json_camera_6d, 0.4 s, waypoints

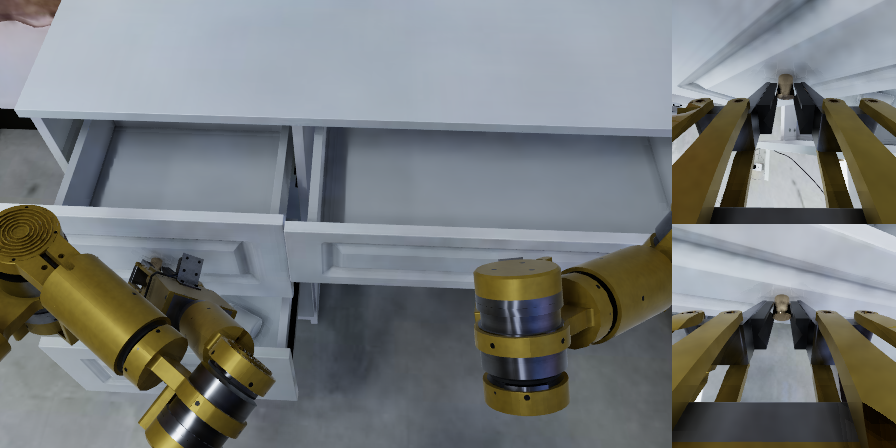R 236 73 832, 25 -14 96, 96 -11 -26, 17. L -254 69 877, -46 -15 87, 81 33 48, 18. Camera 649, 0 -54 -84
{"right": {"position": [0.236, 0.073, 0.832], "rotation": [-0.143, -0.984, -0.104, 0.959, -0.112, -0.261], "gripper": 0.017}, "left": {"position": [-0.254, 0.069, 0.877], "rotation": [0.366, -0.930, 0.028, 0.810, 0.333, 0.484], "gripper": 0.018}}

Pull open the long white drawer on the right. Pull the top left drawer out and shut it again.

{"right": {"position": [0.236, 0.073, 0.832], "rotation": [-0.143, -0.984, -0.104, 0.959, -0.112, -0.261], "gripper": 0.047}, "left": {"position": [-0.252, 0.003, 0.916], "rotation": [0.373, -0.927, 0.037, 0.810, 0.345, 0.474], "gripper": 0.000}}
